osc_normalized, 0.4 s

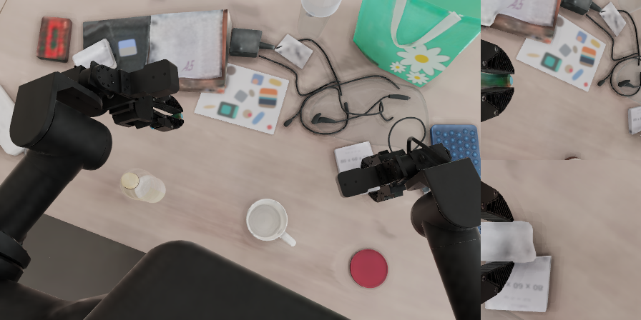R 351 -228 37, -1 0 -100, 82 58 -1, 48. L 318 227 151, 19 -40 -89, -90 -44 1, 17. Camera 151 23 940, 16 6 -99, 34 -94 0

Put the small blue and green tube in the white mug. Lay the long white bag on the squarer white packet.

[0.101, 0.173, 0.002, 0.003, -0.001, 0.002, 0.28, -0.111, -0.129, 0.136, -0.182, -0.085, -0.063, 0.97]
